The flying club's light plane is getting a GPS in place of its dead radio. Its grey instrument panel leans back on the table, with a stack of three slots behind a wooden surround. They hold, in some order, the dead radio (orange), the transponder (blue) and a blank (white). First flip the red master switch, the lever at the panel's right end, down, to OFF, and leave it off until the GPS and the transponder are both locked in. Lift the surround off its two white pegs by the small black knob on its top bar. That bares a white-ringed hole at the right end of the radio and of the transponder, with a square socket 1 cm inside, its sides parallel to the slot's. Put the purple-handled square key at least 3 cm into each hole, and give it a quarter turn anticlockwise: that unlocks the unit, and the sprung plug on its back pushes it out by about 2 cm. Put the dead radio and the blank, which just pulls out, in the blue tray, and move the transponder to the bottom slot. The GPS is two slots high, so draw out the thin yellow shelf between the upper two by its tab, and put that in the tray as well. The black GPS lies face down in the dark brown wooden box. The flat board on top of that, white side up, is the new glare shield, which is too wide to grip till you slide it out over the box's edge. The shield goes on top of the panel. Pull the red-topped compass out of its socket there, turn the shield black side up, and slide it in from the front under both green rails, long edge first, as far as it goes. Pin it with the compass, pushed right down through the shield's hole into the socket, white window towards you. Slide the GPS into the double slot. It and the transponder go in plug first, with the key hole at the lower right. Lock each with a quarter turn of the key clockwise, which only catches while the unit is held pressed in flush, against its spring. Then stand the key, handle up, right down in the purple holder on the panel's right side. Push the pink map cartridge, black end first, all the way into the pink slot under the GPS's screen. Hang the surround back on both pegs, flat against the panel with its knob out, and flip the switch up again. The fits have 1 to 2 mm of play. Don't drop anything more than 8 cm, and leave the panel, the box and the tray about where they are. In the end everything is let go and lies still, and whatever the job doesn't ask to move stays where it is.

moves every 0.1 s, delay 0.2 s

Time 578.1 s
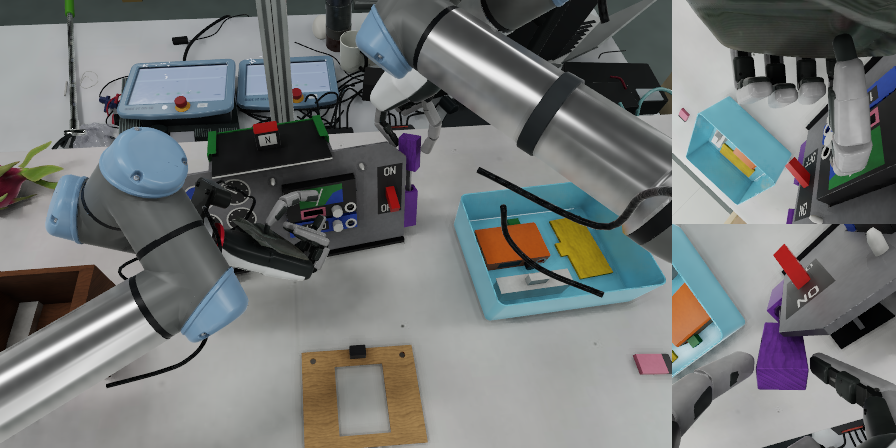C558 R535650385518597481414525545044 L492660356561514578529588462032

R501501500500500500505
R501500500500500500505
R500500500500500500505
R501501500500500500505
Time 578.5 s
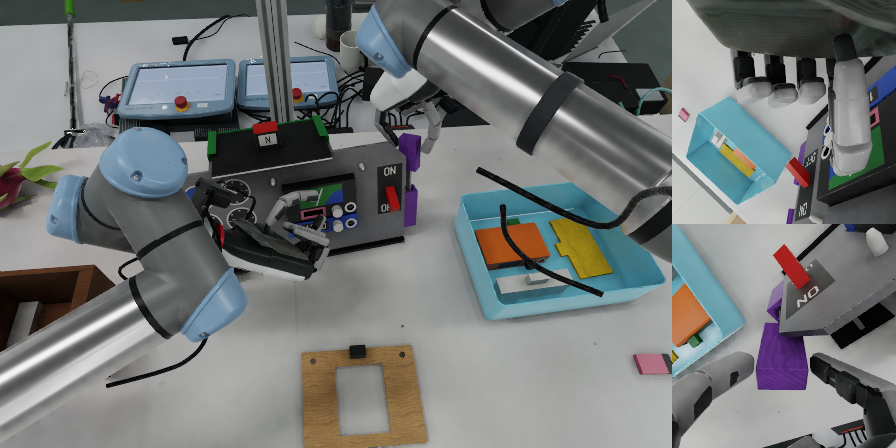C558 R535650385518597482414525545044 L492660356561514578529588462032

R501501500500500500460
R499499500500500500460
R500500500500500500472
R500500500500500500472
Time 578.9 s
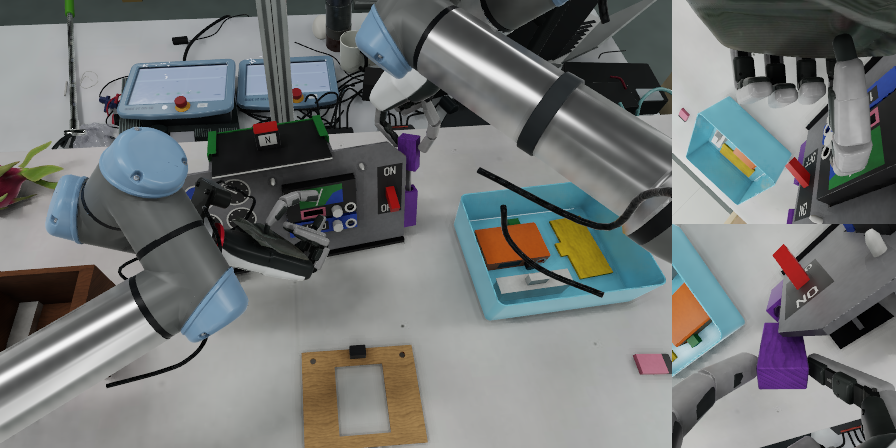C558 R535650385518597482414525545036 L492660356561514578529588462032

R500500500500500500472
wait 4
R500494502
R499489504
R499486505
R499483507
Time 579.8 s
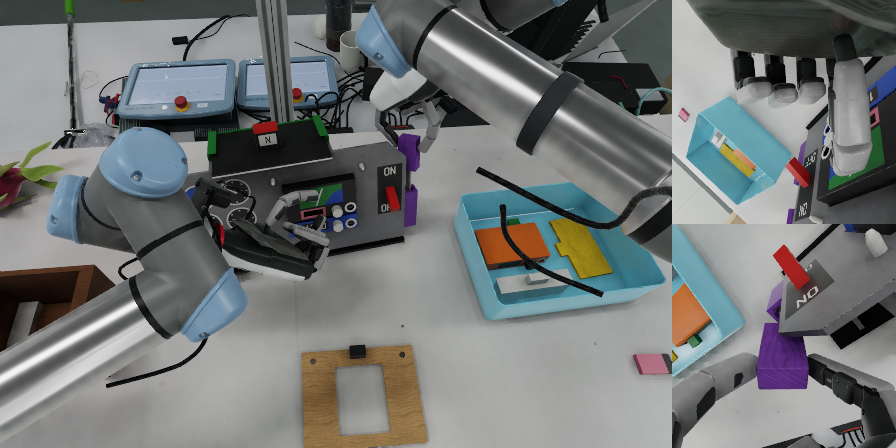C558 R535650385518596481414525545036 L492660356561514578529588462032

R500483507
R500484506
R500484506
R499483506
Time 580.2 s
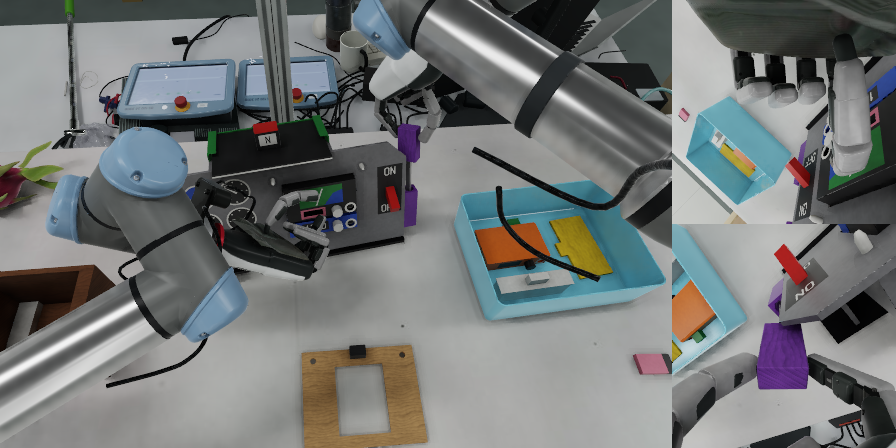C558 R534645387518596481414525545036 L492660356561514578529588462032

R499484507
R499484506
R500483506
R500483506
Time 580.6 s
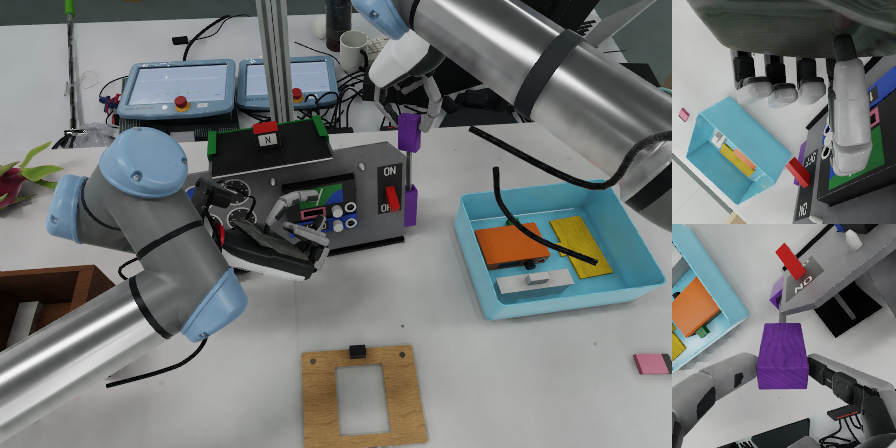C558 R534641389518596481414525545036 L492660356561514578529588462032

R500483506
R499484507
R499484507
R499484506
